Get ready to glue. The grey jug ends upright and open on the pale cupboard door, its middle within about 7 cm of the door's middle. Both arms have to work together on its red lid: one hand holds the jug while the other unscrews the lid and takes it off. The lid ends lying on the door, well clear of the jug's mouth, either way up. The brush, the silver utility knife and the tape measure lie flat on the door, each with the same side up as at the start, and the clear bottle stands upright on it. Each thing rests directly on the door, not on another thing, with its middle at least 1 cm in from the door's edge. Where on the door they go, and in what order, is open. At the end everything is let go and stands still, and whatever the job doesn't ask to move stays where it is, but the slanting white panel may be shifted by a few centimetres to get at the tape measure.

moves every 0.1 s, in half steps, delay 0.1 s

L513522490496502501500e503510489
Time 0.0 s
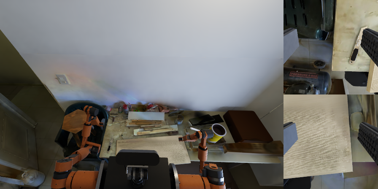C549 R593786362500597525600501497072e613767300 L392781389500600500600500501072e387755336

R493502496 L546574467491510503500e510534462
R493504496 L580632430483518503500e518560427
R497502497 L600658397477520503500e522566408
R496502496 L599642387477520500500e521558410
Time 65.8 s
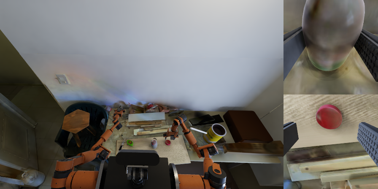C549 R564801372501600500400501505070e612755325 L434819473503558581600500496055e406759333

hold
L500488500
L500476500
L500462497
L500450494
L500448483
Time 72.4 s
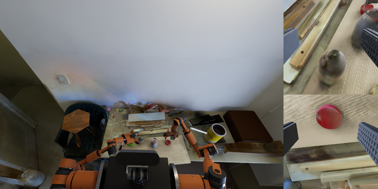C549 R564801372501600500400501505071e612755325 L496790375572557538547500412071e375772305

hold
hold
hold
hold
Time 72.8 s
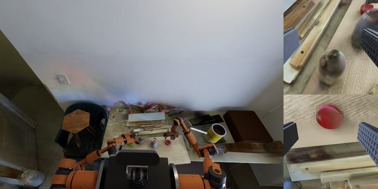C549 R564801372501600500400501505071e612755325 L496790375572557538547500412071e375772305

hold
hold
hold
hold
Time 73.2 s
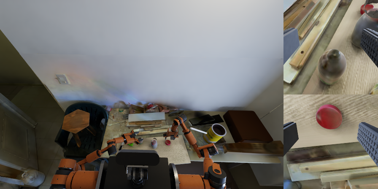C549 R564801372501600500400501505071e612755325 L496790375572557538547500412071e375772305

done
